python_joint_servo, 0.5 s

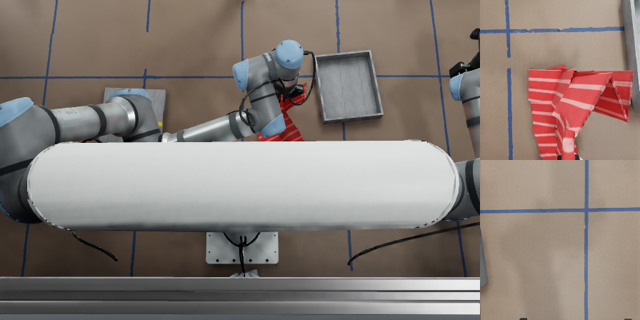R joints 89 -92 104 -103 136 1, 456 -765 250, -6 2 -100, -2 -100 -2, 89. L joints -27 -163 -82 -69 -109 -70, 400 -138 254, 0 -2 -100, -3 -100 2, 12. Camera -155 -6 1602, 25 1 -97, -1 -100 -1
right.servo_j([1.553, -1.612, 1.809, -1.793, 2.377, 0.013])
right.gripper.move(0.089)
left.servo_j([-0.474, -2.839, -1.423, -1.212, -1.897, -1.221])
left.gripper.move(0.012)

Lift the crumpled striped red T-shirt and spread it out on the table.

left.servo_j([-0.501, -2.756, -1.552, -1.180, -1.924, -1.224])
left.gripper.move(0.000)
